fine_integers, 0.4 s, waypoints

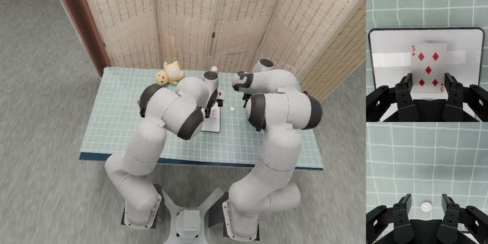R 597 -276 92, 0 4 -100, -100 -6 0, 50. L 522 -52 54, 0 -7 -100, -100 -1 0, 50. Camera -173 49 1139, 49 3 -87, 10 -99 2
59722,-27600,9185,-22715,21319,444,4974,52216,-5173,5385,21984,-21738,707,5023

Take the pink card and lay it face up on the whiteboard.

59824,-27881,9188,-22948,21542,-70,4968,52520,-5306,5264,22380,-22136,-36,3024
